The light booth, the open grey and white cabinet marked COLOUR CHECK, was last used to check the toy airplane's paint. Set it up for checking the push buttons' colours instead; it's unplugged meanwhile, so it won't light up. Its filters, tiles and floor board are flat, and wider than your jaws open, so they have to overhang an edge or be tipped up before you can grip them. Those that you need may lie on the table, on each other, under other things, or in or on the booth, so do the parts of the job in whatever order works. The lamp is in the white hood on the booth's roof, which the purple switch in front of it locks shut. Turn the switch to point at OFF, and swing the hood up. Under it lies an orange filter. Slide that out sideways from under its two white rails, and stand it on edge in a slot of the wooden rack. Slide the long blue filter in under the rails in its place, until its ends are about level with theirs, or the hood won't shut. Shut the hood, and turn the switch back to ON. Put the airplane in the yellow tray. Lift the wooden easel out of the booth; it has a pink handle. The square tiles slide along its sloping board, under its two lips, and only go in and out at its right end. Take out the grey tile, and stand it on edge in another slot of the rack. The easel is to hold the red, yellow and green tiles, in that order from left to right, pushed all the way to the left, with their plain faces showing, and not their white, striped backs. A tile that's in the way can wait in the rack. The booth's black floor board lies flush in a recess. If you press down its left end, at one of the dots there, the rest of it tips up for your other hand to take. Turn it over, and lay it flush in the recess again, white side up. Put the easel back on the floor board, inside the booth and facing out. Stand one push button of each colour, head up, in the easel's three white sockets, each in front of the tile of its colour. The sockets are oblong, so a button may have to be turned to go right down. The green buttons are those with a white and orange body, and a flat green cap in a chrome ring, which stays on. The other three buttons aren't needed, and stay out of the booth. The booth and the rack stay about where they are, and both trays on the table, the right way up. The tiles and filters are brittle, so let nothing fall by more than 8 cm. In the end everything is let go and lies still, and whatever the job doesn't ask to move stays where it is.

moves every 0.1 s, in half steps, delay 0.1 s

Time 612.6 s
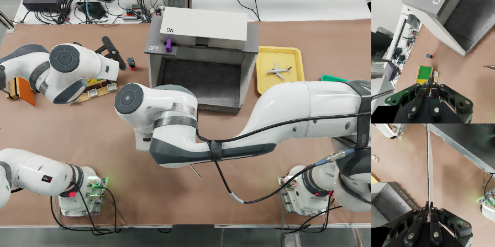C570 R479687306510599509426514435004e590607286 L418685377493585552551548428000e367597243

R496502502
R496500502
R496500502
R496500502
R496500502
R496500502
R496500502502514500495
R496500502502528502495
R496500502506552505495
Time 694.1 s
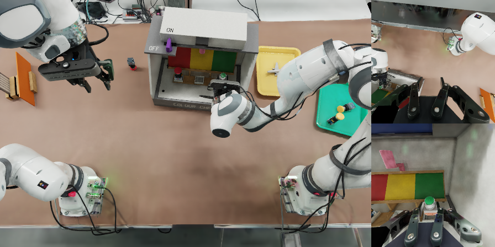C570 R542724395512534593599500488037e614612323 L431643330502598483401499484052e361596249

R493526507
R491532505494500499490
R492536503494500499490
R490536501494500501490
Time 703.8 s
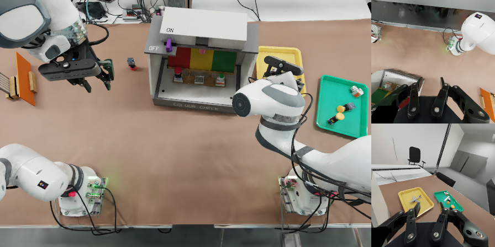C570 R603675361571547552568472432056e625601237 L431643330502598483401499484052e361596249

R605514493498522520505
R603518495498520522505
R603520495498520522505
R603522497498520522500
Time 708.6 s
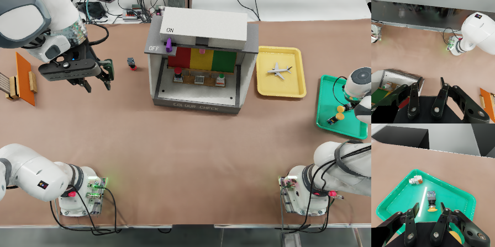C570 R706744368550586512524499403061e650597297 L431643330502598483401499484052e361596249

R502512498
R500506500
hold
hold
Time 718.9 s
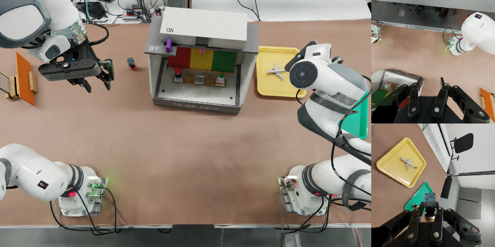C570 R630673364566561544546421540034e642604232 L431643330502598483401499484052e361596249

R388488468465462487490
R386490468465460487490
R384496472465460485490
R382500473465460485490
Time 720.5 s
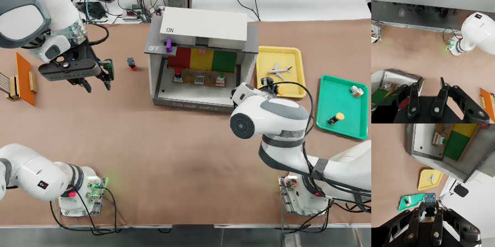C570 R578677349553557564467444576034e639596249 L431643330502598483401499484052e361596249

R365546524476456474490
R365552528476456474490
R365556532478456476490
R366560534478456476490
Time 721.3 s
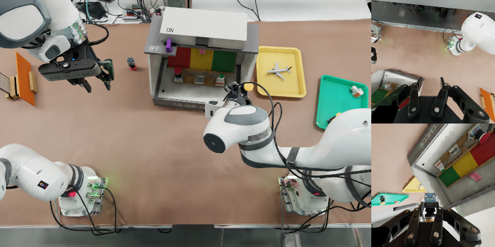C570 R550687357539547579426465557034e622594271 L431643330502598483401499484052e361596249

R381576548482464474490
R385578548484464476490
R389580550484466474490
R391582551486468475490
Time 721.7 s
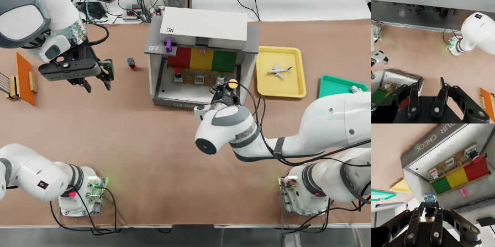C570 R539693363531543585414474544034e614596281 L431643330502598483401499484052e361596249

R395584551486470475490
R399586553488470475490
R407586556488472473490
R410586558490474473490
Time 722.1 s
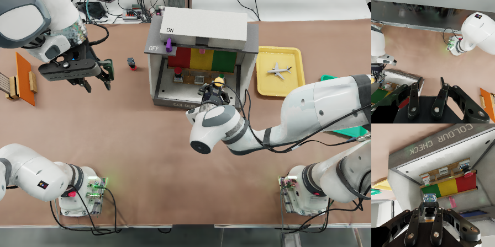C570 R526701371520539590405485528034e606601293 L431643330502598483401499484052e361596249

R412588558492474473490
R412588558494474473490
R424592562492478477490
R440592563492484479490
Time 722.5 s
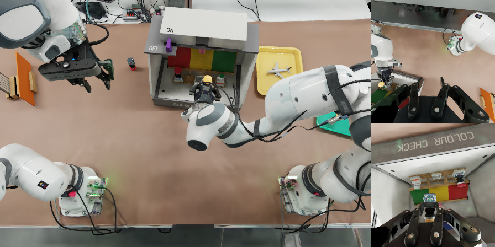C570 R518708377512535593401493516034e600606301 L431643330502598483401499484052e361596249

R455580552491490485490
R467574549489494489490
R476568544489498491490
R478564540489498493490
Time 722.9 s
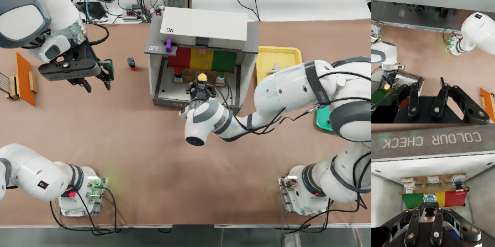C570 R515715385511534593401497513034e596611307 L431643330502598483401499484052e361596249

R481560534489498493490
R481560530488498495490
R483558529488498495490
R484556527488498495490
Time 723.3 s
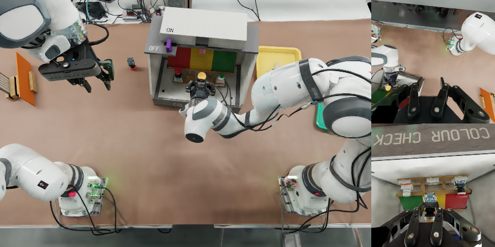C570 R515717388511534593401498512034e595613309 L431643330502598483401499484052e361596249

R484556527488498495490
R484556527488498495490
R486556527488500495490
R486554523488500497490
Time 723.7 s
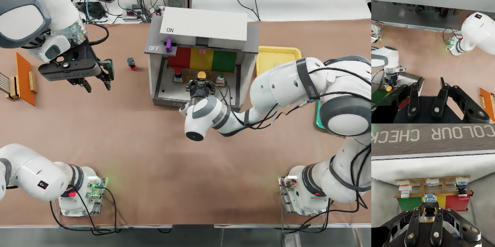C570 R515719390511534593401498512034e594614310 L431643330502598483401499484052e361596249

R484550519488500497490
R484546517488498497490
R485544515488498497490
R485544513488498497490
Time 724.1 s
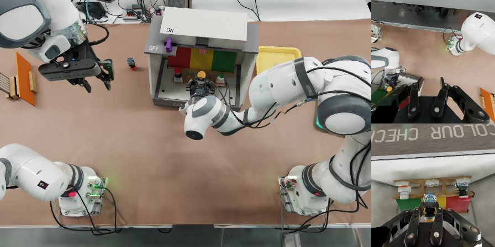C570 R515719390511534593401498512034e594615311 L431643330502598483401499484052e361596249

R487544513488498495490
R489538513490500495490
R491528509494500495490
R495516506
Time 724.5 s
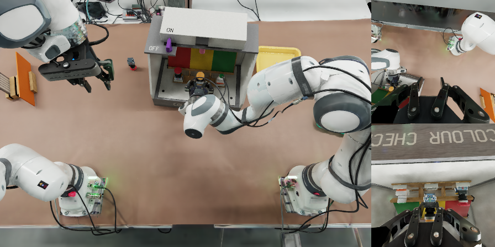C570 R513724392511538592401500512034e593616313 L431643330502598483401499484052e361596249

R498506502
hold
R502492498
R504492496
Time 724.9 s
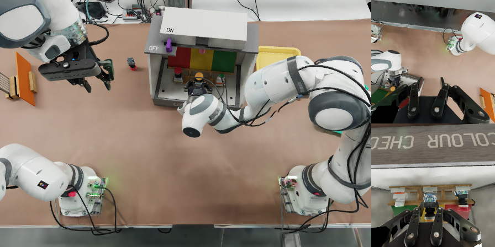C570 R513726392511538592401501512034e592618314 L431643330502598483401499484052e361596249

R504492496
R504492496
R504492496
R504492496
R504492496
R504494496
R504496496
R505498494
R505500494
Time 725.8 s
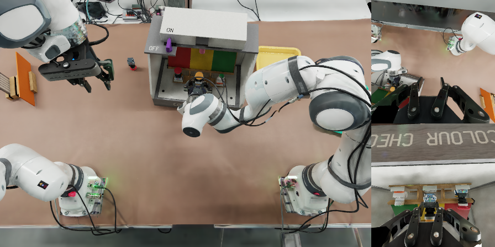C570 R513725392511538592401501512034e592618314 L431643330502598483401499484052e361596249

R504500496
hold
hold
hold
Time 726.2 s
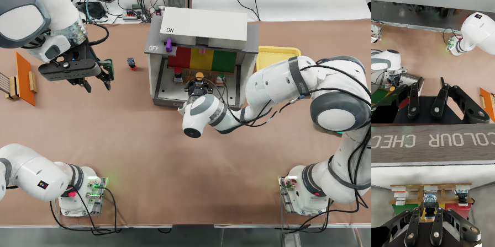C570 R513725392511538592401501511034e592617314 L431643330502598483401499484052e361596249

hold
R501504514
R502506524
R500506524
R495508530
R491508531
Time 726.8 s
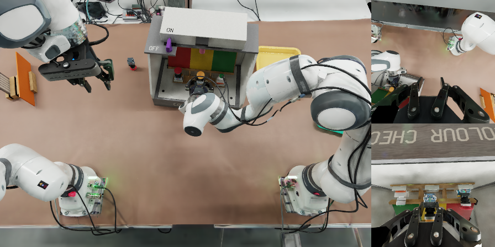C570 R515725394512538592401501512034e593617314 L431643330502598483401499484052e361596249

R489510531
R487510529
R486516525500496500490
R484522523
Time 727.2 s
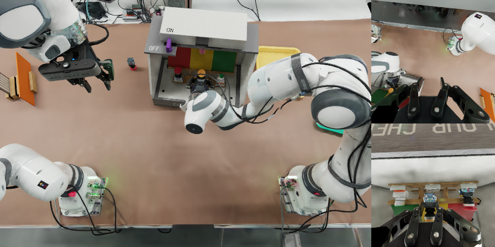C570 R515725397511538592401501512034e593617315 L431643330502598483401499484052e361596249

R482526518
R484532517
R483530513
R483528513
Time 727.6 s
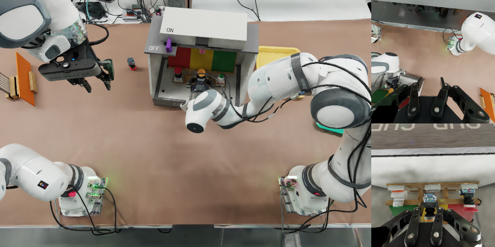C570 R516726397510538592401501511034e593618315 L431643330502598483401499484052e361596249

R483524513
R483520515
R483518515
R483518513
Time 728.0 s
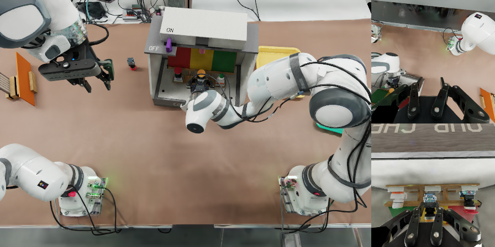C570 R515727398510538592401501510034e593619316 L431643330502598483401499484052e361596249

R485514509
R490508503
R494502499
R498496498
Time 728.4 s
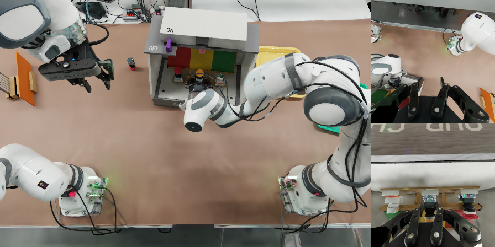C570 R513730399510538592401501510034e591621317 L431643330502598483401499484052e361596249

R502494498
R504496498
R504496498
R504496498
R504496498
R504496498
R504496498
R504496498
R505496494
R505496492
R503496488
R503496484
R503496486
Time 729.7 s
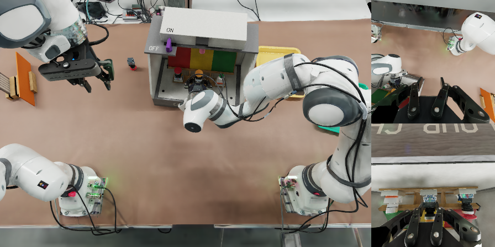C570 R513729399510538592401501510034e591621317 L431643330502598483401499484052e361596249

R505496488
R507498491494502499490
R507502493488502501490
R507504495482502502490
R506504497476500502490
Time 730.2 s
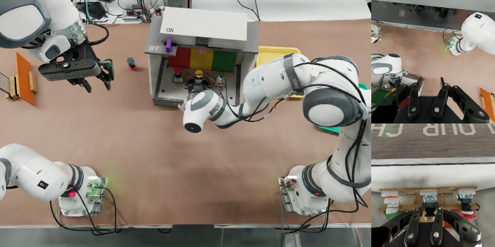C570 R513730398510540591401500511034e592621317 L431643330502598483401499484052e361596249

R506506501472500500490
R506508503470500499490
R506510503474500500490
R504512502476500500490
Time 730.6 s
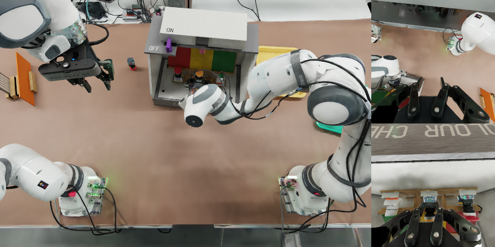C570 R513731399509550586401499511034e594619318 L431643330502598483401499484052e361596249

R502516500482500498490
R500516498486500497490
R498512496488500497490
R499512494490500497490
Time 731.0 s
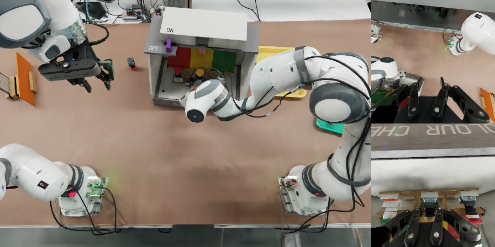C570 R514732400508553584401499510034e595619319 L431643330502598483401499484052e361596249

R499512494490500497490
R498512496490500497490
R498512496490500497490
R498512496490500497490
R498512496492500497490
R498510496494500499490
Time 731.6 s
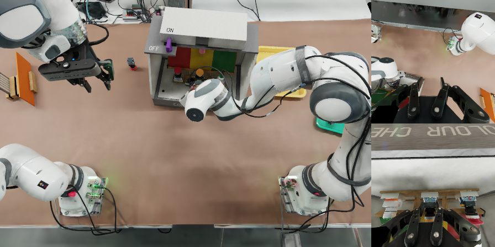C570 R514732400509555583401501510034e596619319 L431643330502598483401499484052e361596249

R498510496
R498510496
R498510498
R498510498
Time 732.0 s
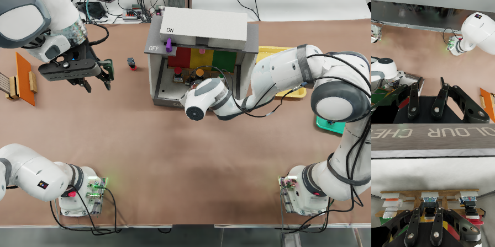C570 R514732400509556582401501510034e596619319 L431643330502598483401499484052e361596249

R498510498
R498510498498500500521
R498510498498500500521
R498510498498500500521
R498506500500500500515
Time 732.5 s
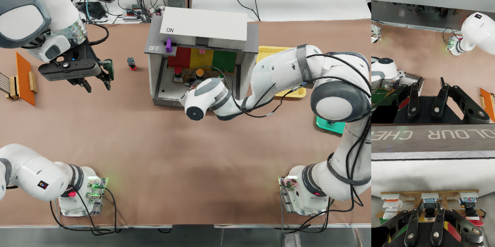C570 R514735399509558581401501510054e596619320 L431643330502598483401499484052e361596249

R499490506
R499478510
R501476508
R504478504
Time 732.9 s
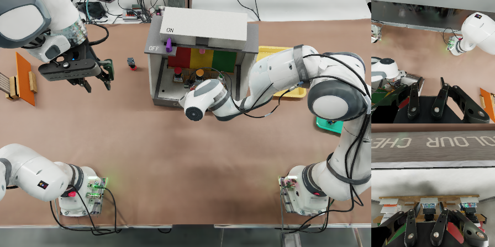C570 R513736399509558581401501510056e595621321 L431643330502598483401499484052e361596249

R506484501
R508486501
R508486501
R508488499
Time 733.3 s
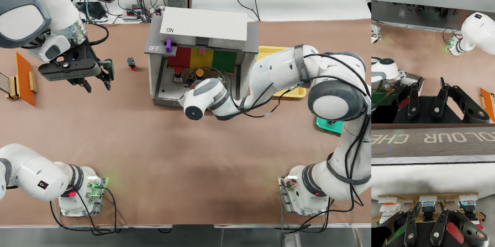C570 R512735400509557581401500511056e596620320 L431643330502598483401499484052e361596249

R506478474
R503468448
R501454426
R500446412
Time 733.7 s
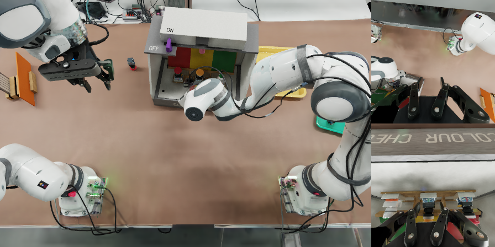C570 R512731396508557582400501509056e596617318 L431643330502598483401499484052e361596249

R508442408
R518444409
R530448412
R536450413
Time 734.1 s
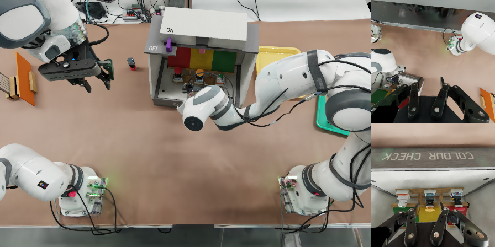C570 R512722382508556582400501509056e600610309 L431643330502598483401499484052e361596249

R540450413
R540448413
R540448413
R538448417
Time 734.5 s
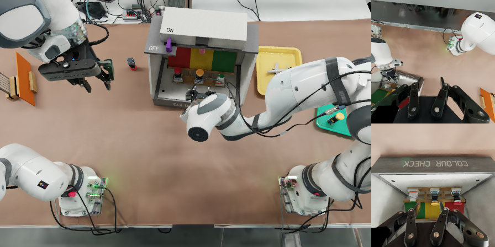C570 R516716371508557582400501509056e604604300 L431643330502598483401499484052e361596249

R528460438
R525464446
R520470454
R516474455
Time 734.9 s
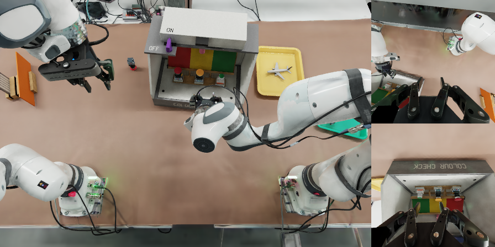C570 R521710363509556583400501510056e608599292 L431643330502598483401499484052e361596249

R512476457
R510478461
R507480466
R505482470
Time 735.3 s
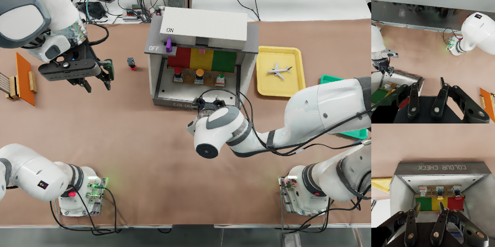C570 R523707358509555583401502510056e610597287 L431643330502598483401499484052e361596249

R502484474
R500486474
R500486474
R498488476
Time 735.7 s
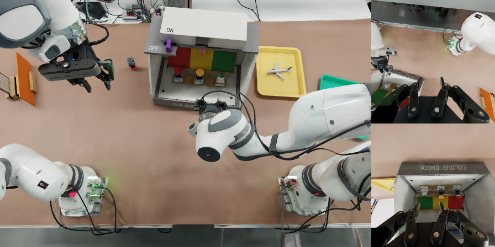C570 R524706355510555583401502510056e612596284 L431643330502598483401499484052e361596249

R498490480
R495492486
R495494488
R493496489
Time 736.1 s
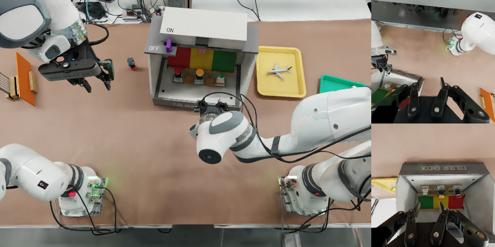C570 R525705354510555583401502511056e613596283 L431643330502598483401499484052e361596249

R493496489
R491496491
R493496493
R494498497
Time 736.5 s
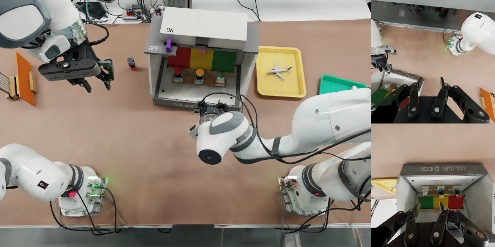C570 R524704353509556582401501510056e613596282 L431643330502598483401499484052e361596249

hold
hold
hold
hold
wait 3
